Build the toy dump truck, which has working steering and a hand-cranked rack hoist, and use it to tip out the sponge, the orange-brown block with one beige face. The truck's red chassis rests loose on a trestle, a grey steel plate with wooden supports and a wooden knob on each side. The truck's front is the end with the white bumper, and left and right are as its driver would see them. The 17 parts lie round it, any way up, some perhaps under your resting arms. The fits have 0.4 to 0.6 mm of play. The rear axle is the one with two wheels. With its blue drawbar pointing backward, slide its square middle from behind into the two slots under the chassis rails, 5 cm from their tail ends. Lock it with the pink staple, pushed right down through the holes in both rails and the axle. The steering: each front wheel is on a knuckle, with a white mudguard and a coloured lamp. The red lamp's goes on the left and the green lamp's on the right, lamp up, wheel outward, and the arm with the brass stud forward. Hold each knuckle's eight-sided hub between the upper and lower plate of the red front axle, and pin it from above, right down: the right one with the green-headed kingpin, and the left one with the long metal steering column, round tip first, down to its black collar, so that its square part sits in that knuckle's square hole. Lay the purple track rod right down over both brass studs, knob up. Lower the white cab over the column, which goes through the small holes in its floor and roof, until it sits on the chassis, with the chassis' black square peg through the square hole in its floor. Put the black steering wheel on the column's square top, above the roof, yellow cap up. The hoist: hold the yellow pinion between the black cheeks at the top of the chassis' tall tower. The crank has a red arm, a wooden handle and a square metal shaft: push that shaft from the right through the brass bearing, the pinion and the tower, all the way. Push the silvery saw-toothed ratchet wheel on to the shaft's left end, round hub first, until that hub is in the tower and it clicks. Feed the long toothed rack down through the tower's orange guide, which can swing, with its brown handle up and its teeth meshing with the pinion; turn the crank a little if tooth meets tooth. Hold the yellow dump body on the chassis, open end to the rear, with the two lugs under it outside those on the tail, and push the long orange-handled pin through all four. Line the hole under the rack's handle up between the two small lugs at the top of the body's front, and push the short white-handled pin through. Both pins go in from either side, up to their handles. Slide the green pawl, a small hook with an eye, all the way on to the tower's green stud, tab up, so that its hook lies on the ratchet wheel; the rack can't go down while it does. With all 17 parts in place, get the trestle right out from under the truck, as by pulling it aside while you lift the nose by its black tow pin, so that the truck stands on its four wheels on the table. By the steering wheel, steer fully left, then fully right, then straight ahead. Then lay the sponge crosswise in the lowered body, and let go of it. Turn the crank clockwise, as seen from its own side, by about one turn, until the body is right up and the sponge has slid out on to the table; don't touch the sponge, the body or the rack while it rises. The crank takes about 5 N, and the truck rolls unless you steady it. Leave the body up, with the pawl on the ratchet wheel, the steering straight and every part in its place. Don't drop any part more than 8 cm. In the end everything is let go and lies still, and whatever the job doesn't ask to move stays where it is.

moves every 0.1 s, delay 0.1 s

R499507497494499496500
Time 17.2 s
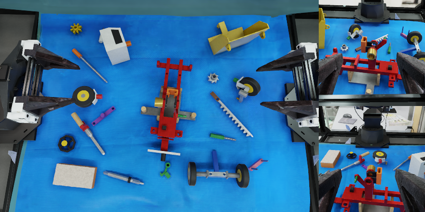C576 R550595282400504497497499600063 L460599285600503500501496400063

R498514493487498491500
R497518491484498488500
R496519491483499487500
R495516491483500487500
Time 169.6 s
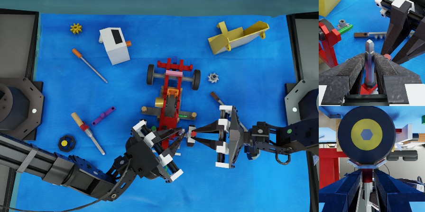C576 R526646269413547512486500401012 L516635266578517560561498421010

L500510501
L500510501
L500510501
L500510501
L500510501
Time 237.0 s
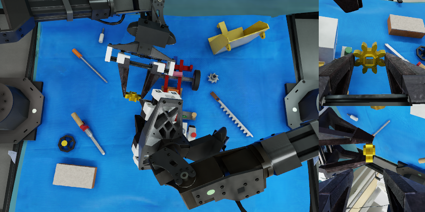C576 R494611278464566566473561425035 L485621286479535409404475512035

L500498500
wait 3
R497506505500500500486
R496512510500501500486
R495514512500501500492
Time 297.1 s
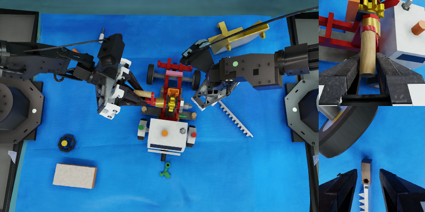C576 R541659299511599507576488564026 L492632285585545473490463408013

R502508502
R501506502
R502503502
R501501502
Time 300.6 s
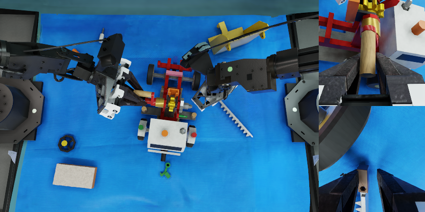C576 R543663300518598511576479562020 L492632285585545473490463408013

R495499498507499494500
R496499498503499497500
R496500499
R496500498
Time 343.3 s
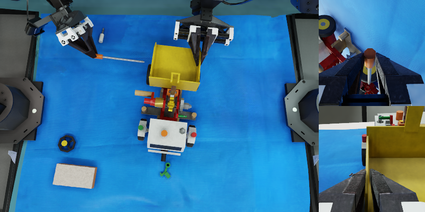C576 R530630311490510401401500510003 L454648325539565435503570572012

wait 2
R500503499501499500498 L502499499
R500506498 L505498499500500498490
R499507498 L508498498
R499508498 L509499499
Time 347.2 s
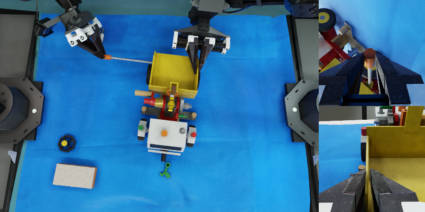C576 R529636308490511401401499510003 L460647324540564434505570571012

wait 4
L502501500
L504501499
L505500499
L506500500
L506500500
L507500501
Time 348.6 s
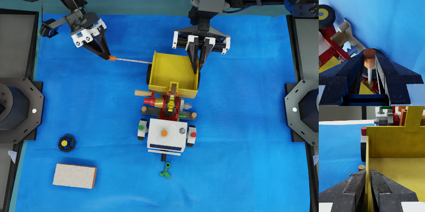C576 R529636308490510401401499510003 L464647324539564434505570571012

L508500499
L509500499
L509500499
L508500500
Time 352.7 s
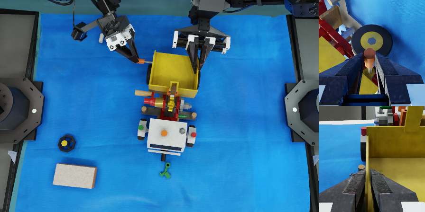C576 R529636308490510401401499510003 L485647322540564434505570571012

L504500499
L507500499
L508500499
L508500499
L508499499
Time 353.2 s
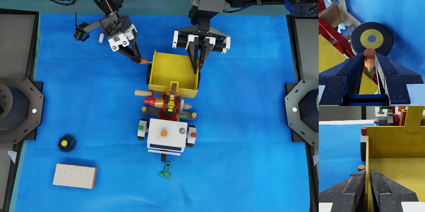C576 R529636308490510401401499510003 L487647321539564434505570571012

L508499498
L508500498
L508500498
L509500498
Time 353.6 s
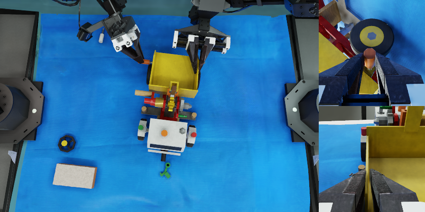C576 R529636308490510401401499510003 L489647321539564434505570571012

L509499498
L509499498
L508499498
L510499498
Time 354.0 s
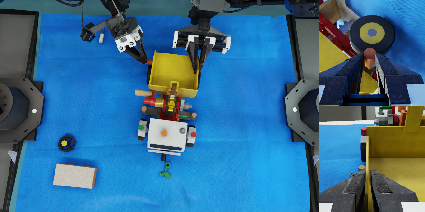C576 R529636308490510401401499510003 L491647321539564434505570571012

L507499498
L504499498
L503500499
L503499499
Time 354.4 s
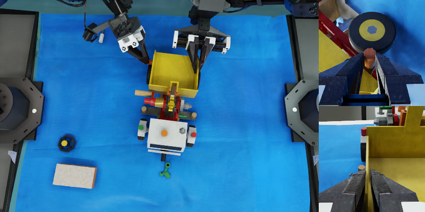C576 R529636308490510401401499510003 L492647321539564434505570571012

L503499499
L502499498
L502499499
L502499499
L501500500
L499500500
R500500500500500500514 L499500500500500500514
R500500500500500500512 L499500500500500500512
R500500501500500500508 L499500500500500500509
L497500501
L497501502
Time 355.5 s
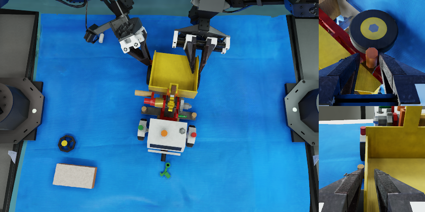C576 R529636308489511401401499511013 L493647320540564434505570571022

L496500502
L496501502
L497501502
R500493501 L497498504
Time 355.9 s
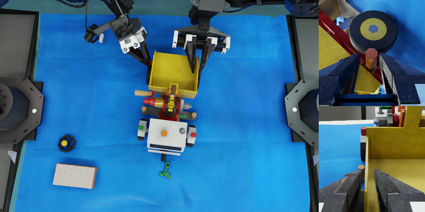C576 R529636308490510401401499510013 L493647320539564434505570571022

R500486502 L494495507
R500480502 L494493509
R500476503 L495490510
R499477500506501496500 L492485515501495498500
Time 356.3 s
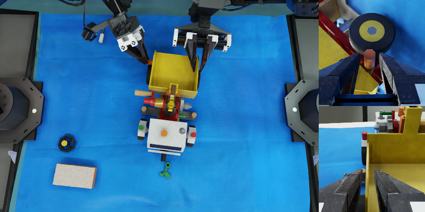C576 R529632309490510401400500510013 L491647321538564433504571570022

R498479498511501490500 L489480520501491496500
R497483496515501487500 L487484518502484494500
R496488494516501486500 L488492512502480494500
R496491492517502486500 L489496507503478494500
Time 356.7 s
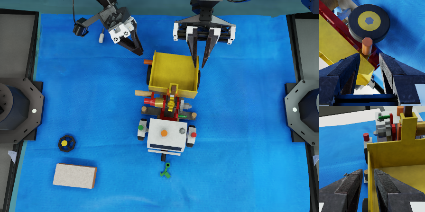C576 R529626308491523403401512512013 L487643327549563439498570571022

R496491493517503486500 L490498505504478494500
R496491493518505487500 L489499507505478495500
R495491493518506487500 L489500507506478496500
R495491493518507488500 L488500507507478497500
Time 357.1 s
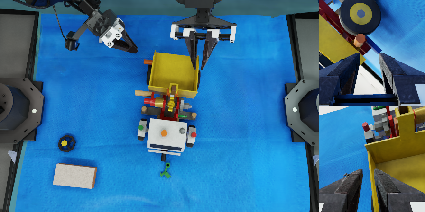C576 R528624306494543410406528520013 L483644328566562457484567572022

R496491492517507489500 L487501506508478498500
R495491493517508490500 L486501507509478499505
R496491493517509490500 L486502505509479501505
R495490493518510491507 L486503504510480502508
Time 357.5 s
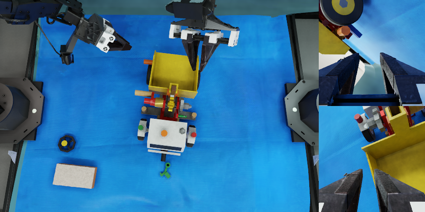C576 R526622303494561421414537535013 L478644331575564483465560572025

R495490493518511491507 L485504504511481503506
R495490492517512493507 L484505504510481505508
R495491492517513494500 L482505504510481506506
R495491492516514495508 L481505504510482508511
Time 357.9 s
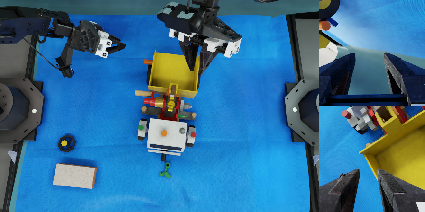C576 R524619300493577437426538555022 L472644333573567510446549568035

R496492492516515495507 L481506505509482509508
R496492491515516497511 L480507505508482511512
R495492492515516498508 L479507505506482512508
R495491492514517500509 L479507504504483514511
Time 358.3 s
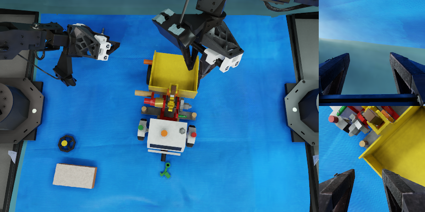C576 R522616297488588455441530575033 L465645335561573533427535559049

R495492492514518501505 L479507505504483515507
R495491491513518503509 L481506505502483515508
R495491491512518504507 L484503506501484515505
R494491491511518505512 L485504506498484516500
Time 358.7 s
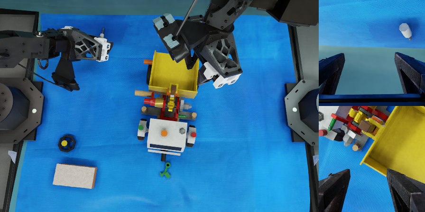C576 R520613294480594473461517590044 L458647337539580546411519542060

R494491491510518507509 L485506505496484516500
R494491491509518509511 L486507505495485515500
R494490492508518510507 L488508506494486513500
R493490491507518511506 L494510505496492509500
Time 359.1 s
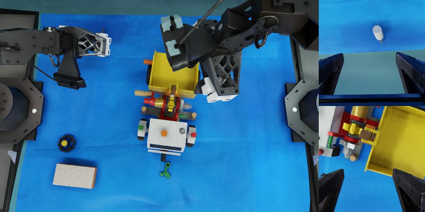C576 R519610291469595490484505599058 L452648338515587547403505522061

R493490493506516512500 L499510505498497505500
R495493494504510509500 L500508505
R495495496503508508500 L500504505
R494497496502509509500 L500502504
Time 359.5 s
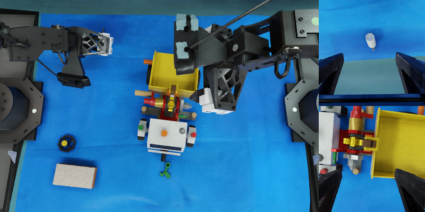C576 R517607288458591502502499600062 L451651339509589545402501517061

R493498495502508509500 L500502503
R493501497502504506500 L500502503
R494506500502501503500 L500502503
R495507502 L500501502
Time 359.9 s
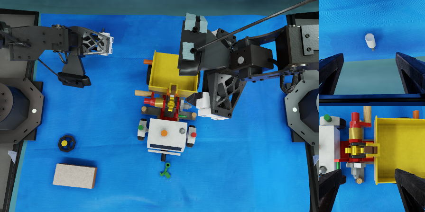C576 R515606287452587507511498599062 L451651339508589544401501517061

R495506502
R497505501
R497505501
R497505501
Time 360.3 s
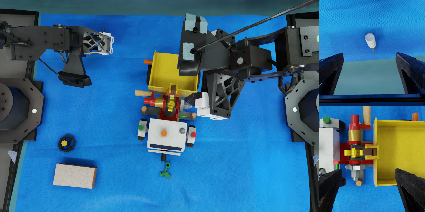C576 R515606287451587507511498599062 L452651340508589545402500518061

R497505501
R498505501
R498504500
R499502500
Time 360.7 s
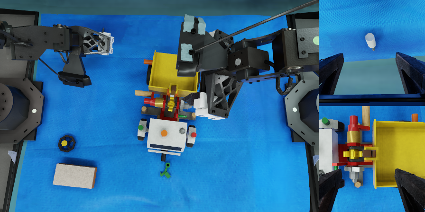C576 R514607287450586508512497599062 L452651340508589545402500518061

hold
hold
hold
R494510501499500499460 L501504504497497500462
R488518501498500499460 L501507506494495501462
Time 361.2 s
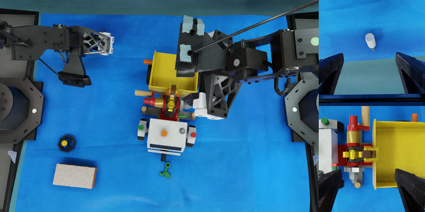C576 R514608287451587508512497599055 L452651340508589544402500517055

R490515502498501500474 L500506506495495500475
R491514503499500500494 L501507506494495500494
R491513505 L502508505494495500500
R493512505 L502506505495495500500
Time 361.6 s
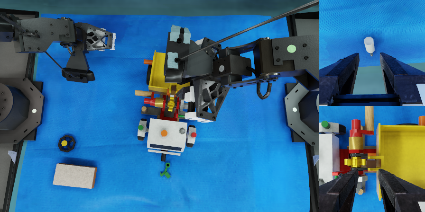C576 R510614287451587507511499599023 L452654342505592539401500513024

R496507504 L501507504497497500500
R498504503 L501508503
R498502504 L500509503
R498502504 L501508503
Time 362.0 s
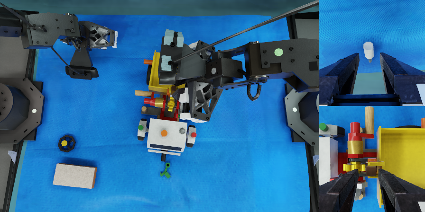C576 R509617287451587506511499599023 L452657344503593535400499509024

R499502504 L500506504
R499501504 L501506504
R500500504 L501507503
R500499504 L501505502
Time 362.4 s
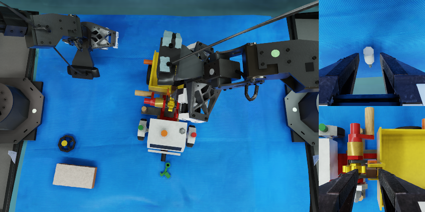C576 R508617287451587506511499599023 L452659345503594535400499510024

R500500504 L500502501
R500500503
R500499503
hold
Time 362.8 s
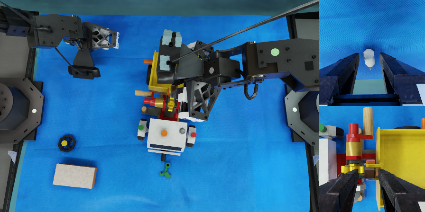C576 R508617288451587507511499599023 L452660345503593535401499510024

hold
hold
hold
hold
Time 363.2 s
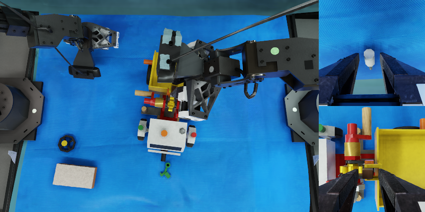C576 R508618288451587507512499599023 L453660345503593535400500509024

R500500500500500500476 L500500500500500500475
R501499500500500500476 L500500500500500500475
R500500500500500500489 L499500499500500500489
R500500500500500500489 L500500500500500500490
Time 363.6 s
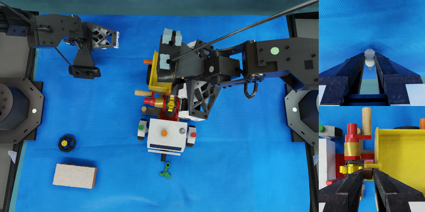C576 R508618288451587507512499599011 L452660345503593536400500509011

R500500500500500500489 L500500499500500500490
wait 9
L502484498501501499490
L503469497502503498490
L504472497502503498490
L509479492505508493490
L514485487508512489490
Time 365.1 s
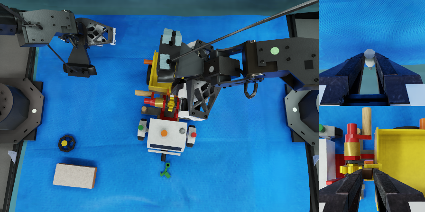C576 R508618288451587507512499599012 L452653344505593537401501511011

L516487482508516487490
L517487481508517486490
L516487481507517486490
L516487480506517485490
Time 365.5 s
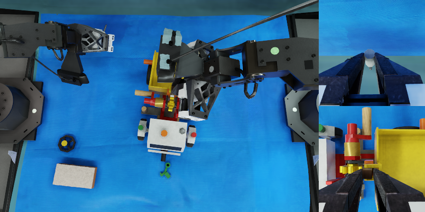C576 R508618288451587507512499599012 L456649339526586543405514527011

L517487478504517485490
L517488478502517485490
L517487477501517485490
L516487476500517485490
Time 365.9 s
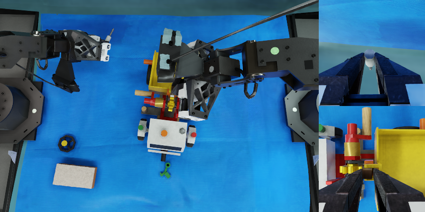C576 R508618288451587507512499599012 L461645333549577540416529546011

R500499500 L516487476498517486490
R500498500 L516487477496517486490
R500497500 L516486477494517487490
R500495500 L516486476493518488490
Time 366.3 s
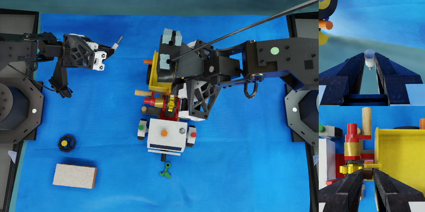C576 R508618288451587507512499599012 L467640325569568526434544561011

R500495500 L515487476493519491490
R500496500 L514487476492519492490
R500496500 L516486477492519494490
R500496500 L517486479492519495490
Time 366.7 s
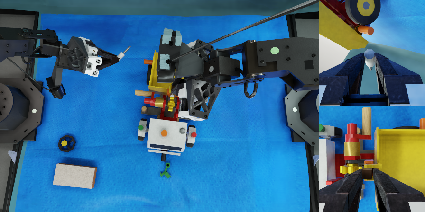C576 R508618288452587507511499599012 L472636316580560503455557569011

R499495501 L517486480492520497490
R499497500 L516487481491520499490
R499497500 L515487482492520501490
R499497500 L515488483493520502490
